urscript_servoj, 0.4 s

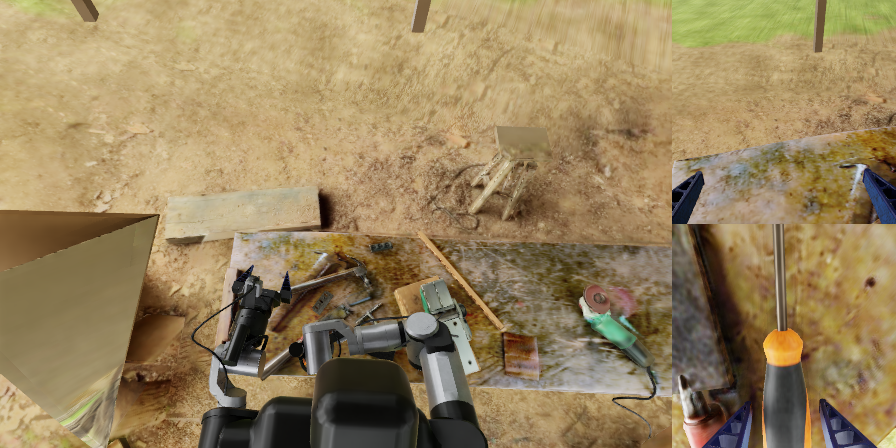R joints -71 -12 82 -95 -52 83 68, 240 77 19, 14 -1 -99, -84 -54 -11, 44. L joints 12 11 1 -134 16 39 94, 439 225 205, 95 -13 -27, -14 -99 -1, 103. Camera 73 20 1327, 43 1 -91, 4 -100 1
servoj([-1.2380, -0.2105, 1.4282, -1.6568, -0.9027, 1.4461, 1.1935]) # right
rq_move(146) # right
servoj([0.2091, 0.1963, 0.0090, -2.3333, 0.2805, 0.6843, 1.6472]) # left
rq_move(0) # left

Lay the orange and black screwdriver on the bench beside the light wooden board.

servoj([-1.2413, -0.2129, 1.4245, -1.6631, -0.9045, 1.4485, 1.1865]) # right
rq_move(255) # right
